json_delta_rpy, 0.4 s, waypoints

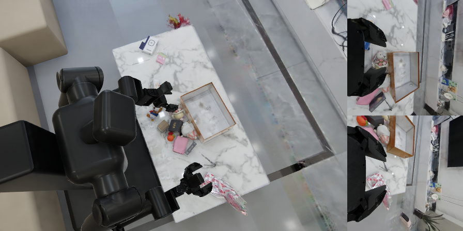R 366 -238 202, 79 9 -61, 13 -99 2, 82. L 359 201 167, 66 -1 -75, 2 -100 3, 72. Camera 179 -232 1457, 11 26 -96, 93 -36 0

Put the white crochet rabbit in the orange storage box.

{"left": {"position": {"x": 0.3, "y": -52.1, "z": -72.4}, "rotation": {"roll": 1.2, "pitch": 22.1, "yaw": 18.7}, "grip": 0.87}}
